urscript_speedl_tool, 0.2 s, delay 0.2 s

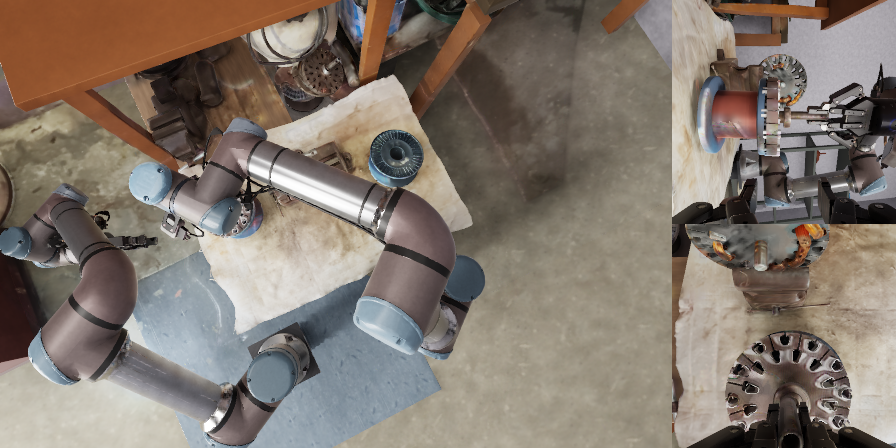R -313 1007 216, 7 100 7, 44 3 -90, 18. L -513 1091 135, 99 -10 11, -10 -99 -7, 52. Camera 1559, 0 99 16, 100 0 0

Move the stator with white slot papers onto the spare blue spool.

speedl(in_tool([0.048, 0.053, -0.112, 0.00, 0.00, 0.00]), a=5) # right
rq_move(254) # right
speedl(in_tool([0.000, 0.000, 0.000, 0.00, 0.00, 0.00]), a=5) # left
rq_move(102) # left
